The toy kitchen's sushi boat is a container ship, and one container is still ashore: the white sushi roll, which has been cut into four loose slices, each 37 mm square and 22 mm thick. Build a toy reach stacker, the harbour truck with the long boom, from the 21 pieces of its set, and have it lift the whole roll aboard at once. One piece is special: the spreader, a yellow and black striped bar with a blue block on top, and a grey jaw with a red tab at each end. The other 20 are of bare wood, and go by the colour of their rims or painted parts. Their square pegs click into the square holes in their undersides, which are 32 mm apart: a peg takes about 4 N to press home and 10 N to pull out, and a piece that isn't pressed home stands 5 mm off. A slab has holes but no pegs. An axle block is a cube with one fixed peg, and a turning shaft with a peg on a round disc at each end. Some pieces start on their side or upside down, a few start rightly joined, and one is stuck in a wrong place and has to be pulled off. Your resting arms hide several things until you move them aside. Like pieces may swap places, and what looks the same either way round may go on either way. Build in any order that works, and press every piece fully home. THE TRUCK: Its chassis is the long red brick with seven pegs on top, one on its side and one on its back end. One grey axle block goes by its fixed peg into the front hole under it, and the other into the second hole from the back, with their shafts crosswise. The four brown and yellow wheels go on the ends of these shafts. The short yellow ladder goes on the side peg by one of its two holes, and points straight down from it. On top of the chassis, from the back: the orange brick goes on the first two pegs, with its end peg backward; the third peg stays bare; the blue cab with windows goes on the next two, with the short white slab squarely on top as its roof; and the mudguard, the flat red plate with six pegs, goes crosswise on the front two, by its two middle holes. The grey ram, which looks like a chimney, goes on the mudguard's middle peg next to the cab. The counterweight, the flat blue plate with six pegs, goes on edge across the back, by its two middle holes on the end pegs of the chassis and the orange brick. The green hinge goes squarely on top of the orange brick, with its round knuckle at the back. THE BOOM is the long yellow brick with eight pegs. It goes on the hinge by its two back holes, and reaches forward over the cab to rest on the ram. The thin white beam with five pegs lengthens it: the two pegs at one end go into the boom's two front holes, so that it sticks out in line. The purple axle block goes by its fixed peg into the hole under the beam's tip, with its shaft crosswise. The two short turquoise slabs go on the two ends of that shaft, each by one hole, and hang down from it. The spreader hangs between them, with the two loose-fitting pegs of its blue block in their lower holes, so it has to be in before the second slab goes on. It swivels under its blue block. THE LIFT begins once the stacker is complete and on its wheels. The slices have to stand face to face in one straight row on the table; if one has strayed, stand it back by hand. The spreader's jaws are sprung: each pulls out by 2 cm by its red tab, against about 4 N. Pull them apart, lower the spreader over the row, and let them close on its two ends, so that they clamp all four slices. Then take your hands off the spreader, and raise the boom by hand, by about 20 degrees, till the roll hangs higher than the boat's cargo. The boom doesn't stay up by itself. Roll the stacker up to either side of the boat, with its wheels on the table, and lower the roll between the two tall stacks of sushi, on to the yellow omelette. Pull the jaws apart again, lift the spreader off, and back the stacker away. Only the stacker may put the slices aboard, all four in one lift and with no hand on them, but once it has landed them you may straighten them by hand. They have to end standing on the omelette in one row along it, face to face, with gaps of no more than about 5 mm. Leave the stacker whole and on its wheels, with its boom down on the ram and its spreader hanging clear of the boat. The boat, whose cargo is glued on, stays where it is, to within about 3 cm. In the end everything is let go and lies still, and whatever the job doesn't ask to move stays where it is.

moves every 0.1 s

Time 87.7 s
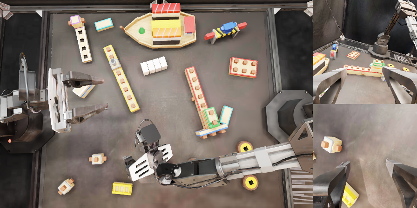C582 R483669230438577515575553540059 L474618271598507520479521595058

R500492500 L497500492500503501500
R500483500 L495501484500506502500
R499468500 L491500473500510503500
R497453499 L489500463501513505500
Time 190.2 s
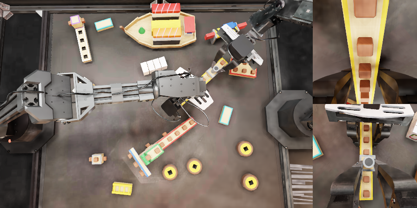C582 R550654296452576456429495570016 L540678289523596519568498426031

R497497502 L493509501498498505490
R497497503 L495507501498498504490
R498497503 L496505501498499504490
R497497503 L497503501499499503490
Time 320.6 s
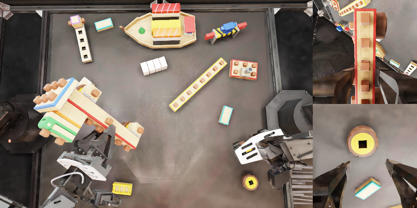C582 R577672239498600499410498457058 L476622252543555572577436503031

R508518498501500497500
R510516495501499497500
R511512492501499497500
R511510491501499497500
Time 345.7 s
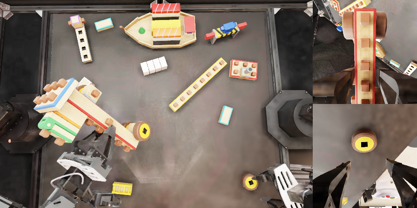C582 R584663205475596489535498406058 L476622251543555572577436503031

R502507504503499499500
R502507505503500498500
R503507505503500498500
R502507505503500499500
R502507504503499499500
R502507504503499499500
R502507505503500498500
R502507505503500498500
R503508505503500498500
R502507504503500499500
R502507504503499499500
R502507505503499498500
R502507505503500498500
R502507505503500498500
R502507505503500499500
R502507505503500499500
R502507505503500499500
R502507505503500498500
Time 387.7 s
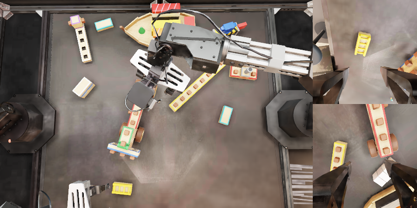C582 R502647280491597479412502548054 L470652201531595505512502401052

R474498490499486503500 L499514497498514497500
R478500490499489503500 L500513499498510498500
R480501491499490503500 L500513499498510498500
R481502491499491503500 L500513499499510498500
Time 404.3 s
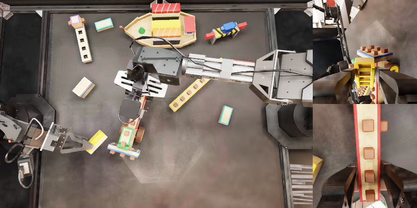C582 R491667275494597475404501527031 L459643238581548465545412484031

L503501509481489508490
L503501509481489508490
L503502509481489508490
L503501509481489507490
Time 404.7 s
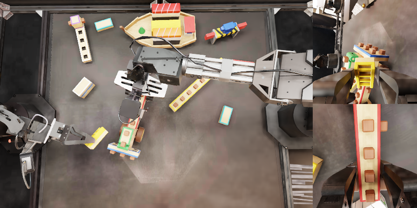C582 R491667275494597475404501527031 L459645241580548464554417510031

L504501511481488507490
L504502512481488507490
L505504515481487506490
L506506518481486506490
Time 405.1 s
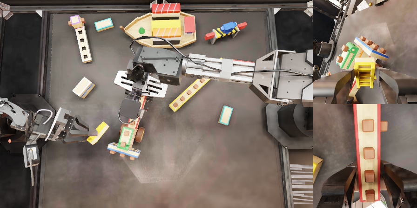C582 R491667275494597475404501527031 L460646245581547465557426535031

L506508519481486506490
L506509518481487506490
L506509517480487505490
L505508516480487505490
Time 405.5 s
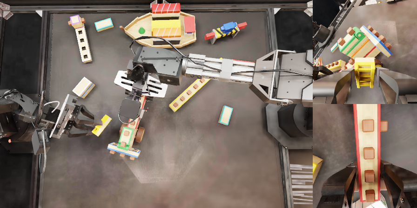C582 R491667275494597475404501527031 L462650251583545467555441559031

L505509516480487505490
L506509516480487504490
L507509517480487503490
L507508517480487503490
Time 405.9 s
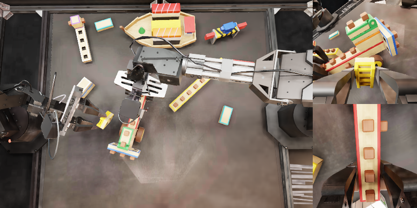C582 R491667275494597475404501527031 L464654256585543469548461578031

L508507518481487502490
L509507519481487501490
L511507520481487501490
L513508522481487501490
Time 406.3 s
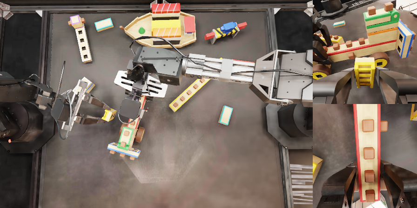C582 R491667275494597475404501527031 L466659261587540472537484591031

L515508518484490500490
L516507514488493499490
L516505511491495499490
L512502508494497498490
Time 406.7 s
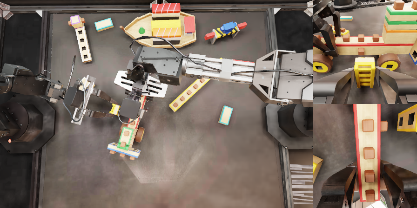C582 R491667275494597475404501527031 L471663266589537473529499596031

L510500503497498498490
L510498501
L510497499
L509498498
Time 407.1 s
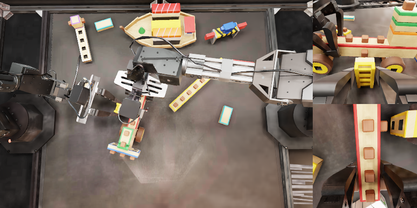C582 R491667275494597475404501527031 L474664266589536473528503596031

L509498498
L509498498501501497490
L507497499501501497490
L505495500502500497490
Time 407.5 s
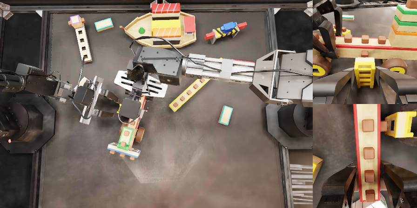C582 R491667275494597475404501527031 L476665265589536473528503596031

L503494499502500497490
L502494500502501497490
L501494500502501498490
L501494501502501498490
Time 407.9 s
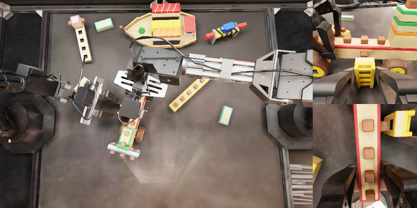C582 R491667275494597475404501527031 L476665265589536473528503596031

L502494501502500497490
L502493501502500497490
L502493501502500497490
L501494500501501497490
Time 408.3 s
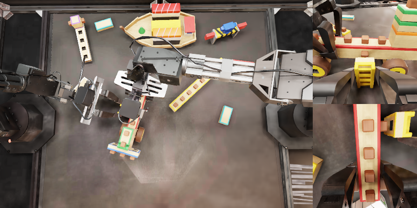C582 R491667275494597475404501527031 L476665265589536473528503596031

L501494500501501497490
L501493501502500497490
L501494502502500498490
L502493502502500497490
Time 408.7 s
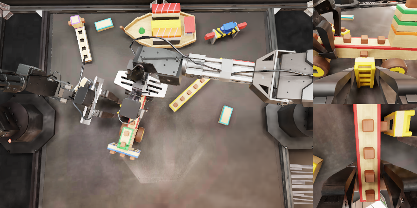C582 R491667275494597475404501527031 L476666265589536473528503596031

L501493501502500497490
L502493501502500497490
L501493501502500497490
L501493501502500497490
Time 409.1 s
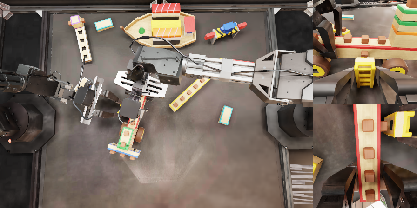C582 R491667275494597475404501527031 L476665265589536473528503596031

L502493501502500497490
L502493501502500497490
L501493500502501497490
L501493500502501497490
L501493500502501497490
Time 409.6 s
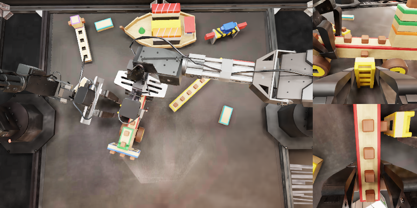C582 R491667275494597475404501527031 L476666265589536473528503596031

L501493500502501497490
L501493501502500497490
L501493501502500497490
L501493501502500497490
L502492501502501497490
L501492501502501498490
L501493501502501498490
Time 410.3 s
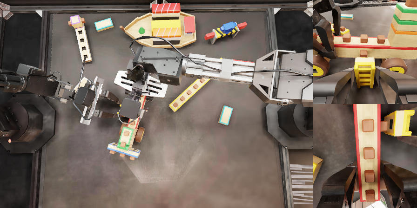C582 R491667275494597475404501527031 L476666265589537472529503596031

L502491502502500497490
L503491502502500496490
L503491502502500497490
L503491502502500497490
L502491502502500497490
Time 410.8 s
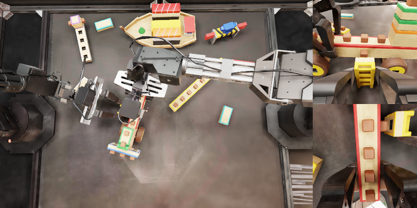C582 R491667275494597475404501527031 L476666265589537472528503596031

L502491501502500496490
L502491501502500496490
L502491501502500497490
L502492501502501497490
